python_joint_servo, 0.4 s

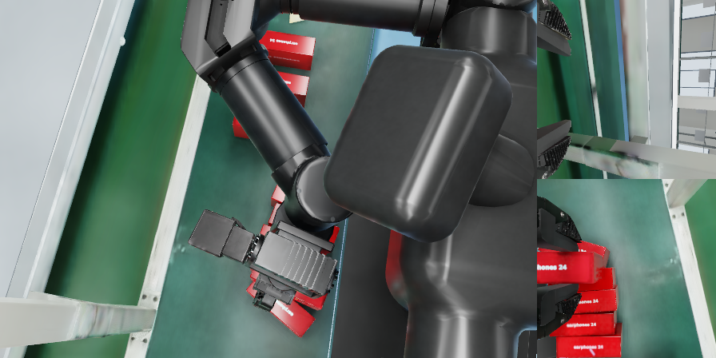R joints 91 -179 -76 -134 -164 -59 -89, 191 94 135, 10 -3 -99, -23 -97 1, 40. L joints 21 10 53 -160 33 65 -36, 374 339 279, 93 -24 -27, -25 -97 2, 82. Camera 183 174 994, 5 -26 -96, -98 -19 0
right.servo_j([1.584, -3.123, -1.334, -2.347, -2.861, -1.024, -1.545])
right.gripper.move(0.040)
left.servo_j([0.367, 0.170, 0.920, -2.792, 0.569, 1.132, -0.630])
left.gripper.move(0.082)

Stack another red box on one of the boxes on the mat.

right.servo_j([1.556, -3.126, -1.345, -2.354, -2.904, -1.033, -1.521])
right.gripper.move(0.020)
